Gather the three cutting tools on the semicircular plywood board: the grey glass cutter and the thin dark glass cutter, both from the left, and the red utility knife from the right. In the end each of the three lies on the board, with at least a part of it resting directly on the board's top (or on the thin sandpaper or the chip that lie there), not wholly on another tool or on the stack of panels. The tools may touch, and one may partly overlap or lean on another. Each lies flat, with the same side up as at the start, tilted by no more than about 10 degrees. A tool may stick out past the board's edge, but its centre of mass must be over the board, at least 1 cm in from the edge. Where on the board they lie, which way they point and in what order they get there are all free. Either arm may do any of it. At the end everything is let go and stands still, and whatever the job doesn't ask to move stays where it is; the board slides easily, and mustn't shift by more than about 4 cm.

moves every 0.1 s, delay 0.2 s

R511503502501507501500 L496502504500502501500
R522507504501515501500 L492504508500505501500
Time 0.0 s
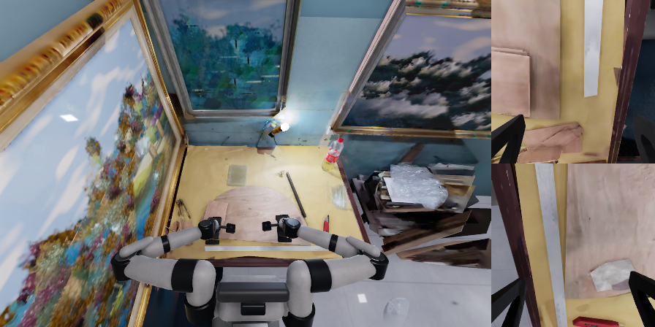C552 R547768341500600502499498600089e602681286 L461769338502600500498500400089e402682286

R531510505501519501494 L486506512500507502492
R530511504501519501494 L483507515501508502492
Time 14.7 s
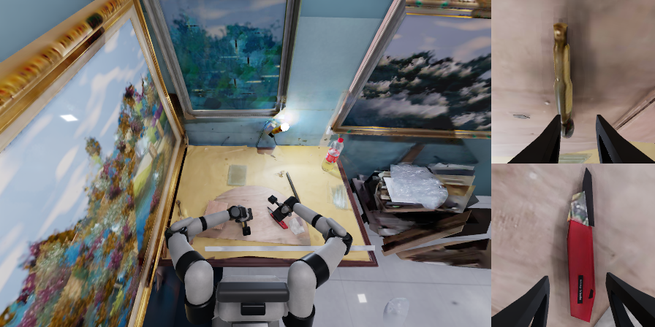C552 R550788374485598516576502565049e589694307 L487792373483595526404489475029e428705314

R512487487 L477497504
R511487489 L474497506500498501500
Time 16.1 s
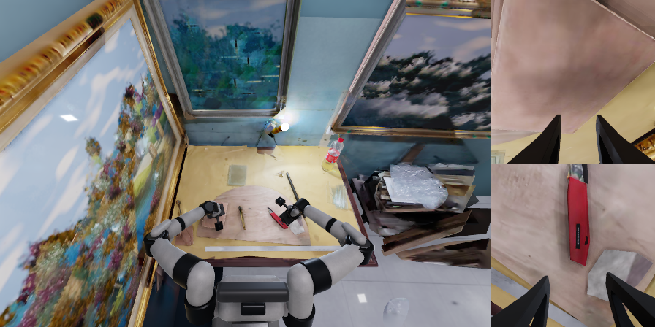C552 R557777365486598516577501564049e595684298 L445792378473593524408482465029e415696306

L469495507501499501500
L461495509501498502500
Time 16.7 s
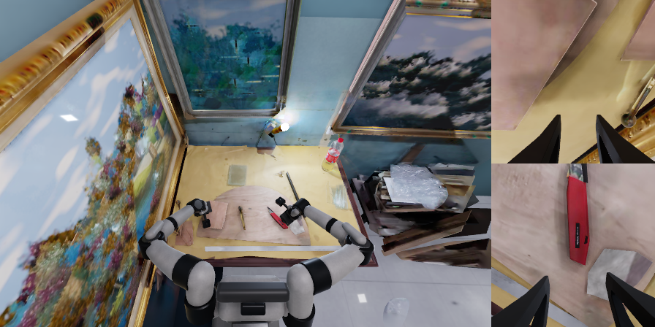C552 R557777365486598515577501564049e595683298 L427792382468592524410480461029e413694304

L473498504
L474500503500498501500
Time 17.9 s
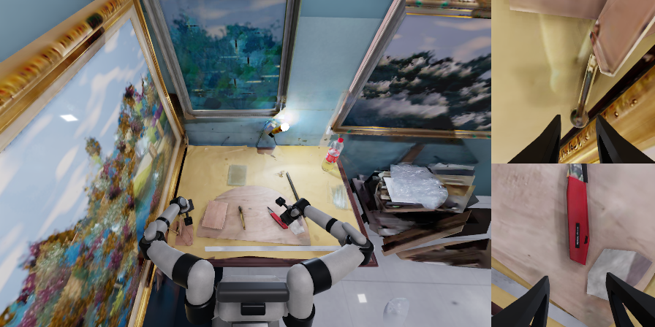C552 R557777365486598515577501564049e595683298 L401795385463590524413477456029e413697304

L497501501
L496502501
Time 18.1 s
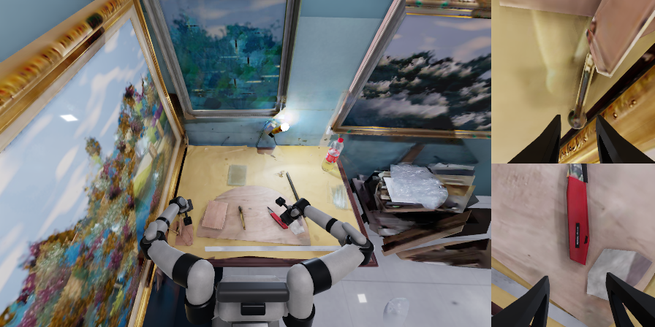C552 R557777365486598515577501564049e595683298 L400795386463590525413477456029e413697305

L496502501
L498502501
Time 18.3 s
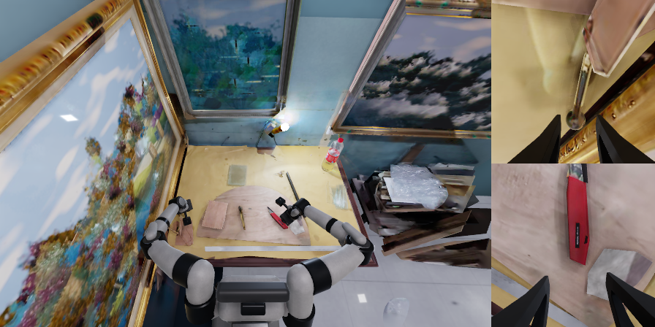C552 R557777365486598515577501564049e595683298 L398795386463590525413477456029e414698305

L500501500
hold
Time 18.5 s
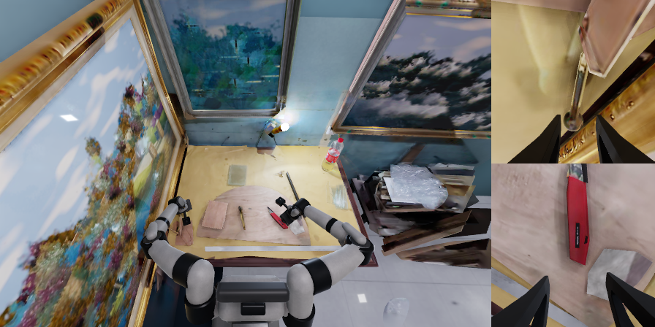C552 R557777365486598515577501564049e595683298 L398796386463590524413476456029e414698305

hold
hold
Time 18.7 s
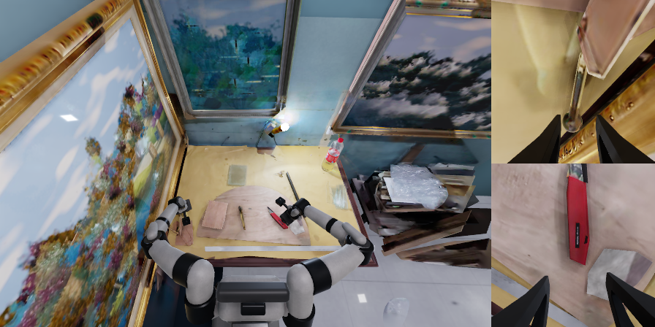C552 R557777365486598515577501564049e595683298 L398796386464590525413477456029e414699306

L497506503
L494512505500501500500
L494515504
L499514502
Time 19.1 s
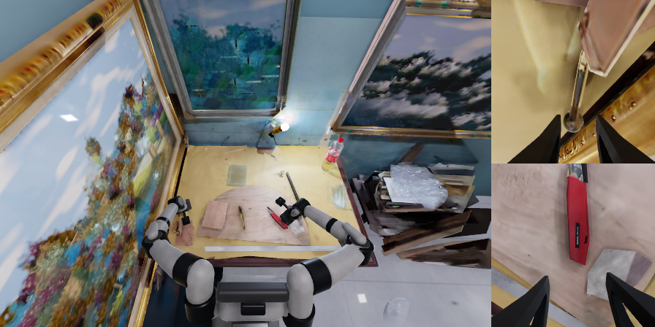C552 R557777365486598515577501564049e595683298 L396797388463589525413477456029e415700307

L500510503
L499507502
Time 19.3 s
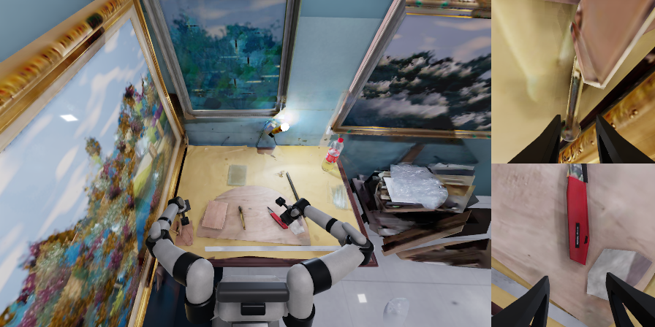C552 R557777365486598515577501564049e595683298 L395801388463590525413476457029e417702308

L499506501
L499506501499501499500
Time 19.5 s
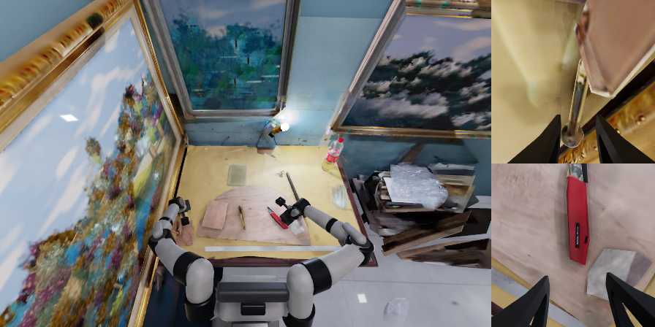C552 R557777365486598515577501564049e595683298 L394802388463590525413476457029e418704309

L499506501
L500505501
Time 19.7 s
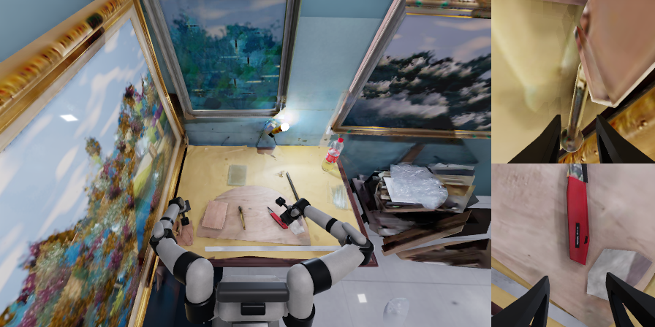C552 R557777365486598515577501564049e595683298 L394803389464590525413477458029e420705310

L500506500
L500503500500500500471
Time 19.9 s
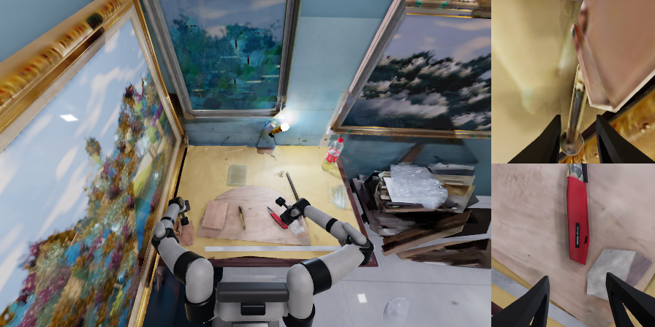C552 R557777365486598515577501564049e595683298 L394804389464590525412477458029e420706311

L500502500500500500471
L500500500500500500485
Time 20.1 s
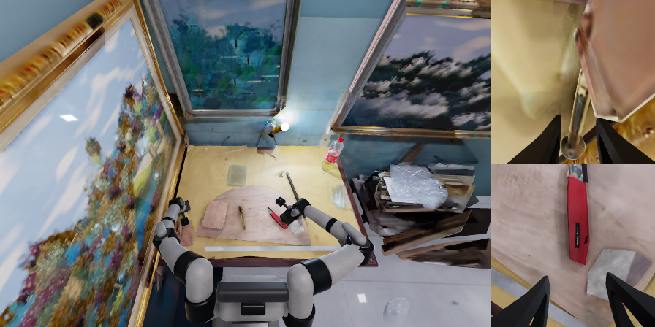C552 R557777365486598515577501564049e595683298 L394805389464590525412477458015e421706311

L501500500500500500486
L501501500500500499486
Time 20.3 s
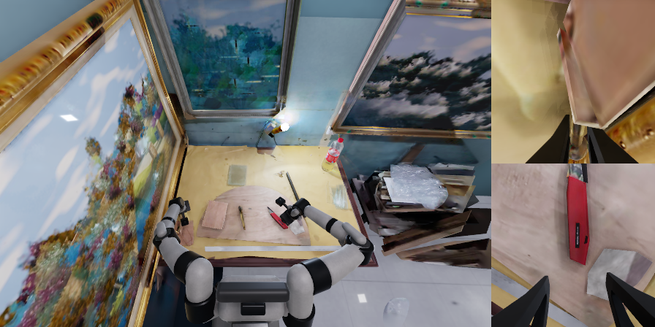C552 R557777365486598515577501564049e595683298 L394805389464590525412476458014e421706311

L499500500500500500486
hold
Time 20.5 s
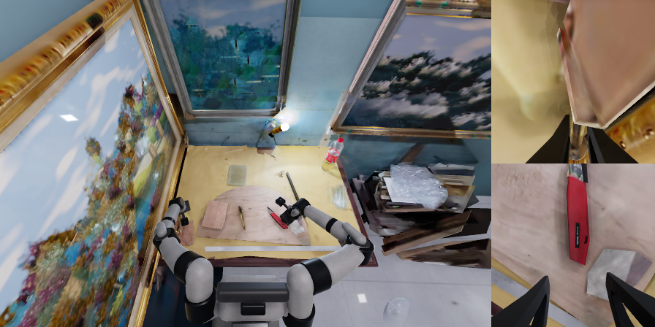C552 R557777365486598515577501564049e595683298 L394805389464590525412477458014e421706311

hold
hold
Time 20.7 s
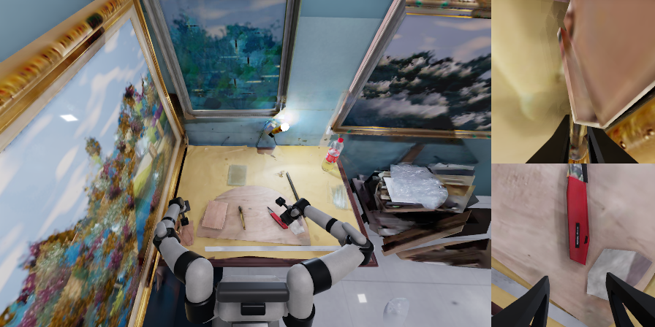C552 R557777365486598515577501564049e595683298 L394805389464590525412477458014e421706311

L499497503501500500490
L498495506502500501490
L497490512504504501490
L496486518506509502490
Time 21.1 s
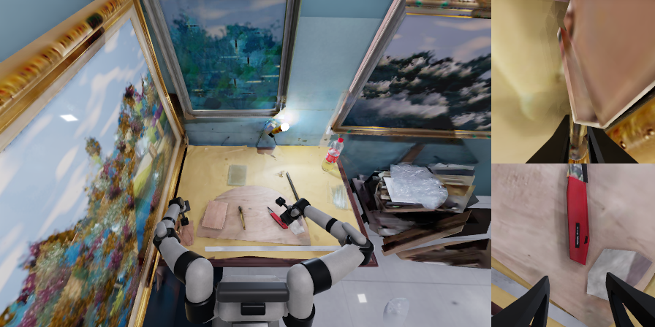C552 R557777365486598515577501564049e595683298 L393805389464590525412476458014e421706311

L497476519505506501490
L498466518
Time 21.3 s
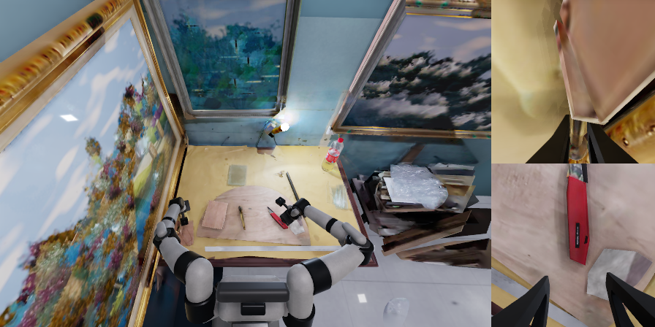C552 R557777365486598515577501564049e595683298 L393803392465589530410477464014e421706311

L512467511501501500490
L527475503
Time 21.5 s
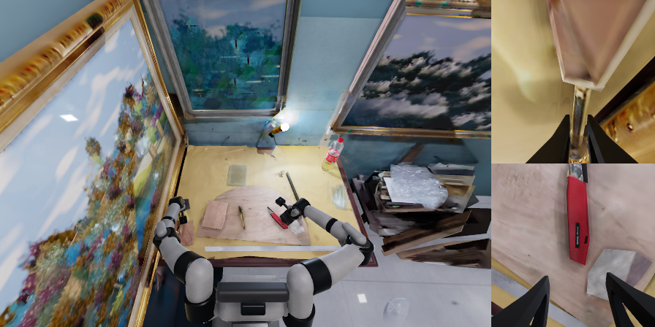C552 R557777365486598515577501564049e595683298 L395797395466588532409478465014e420703311

L521486496
L517493493499499501490
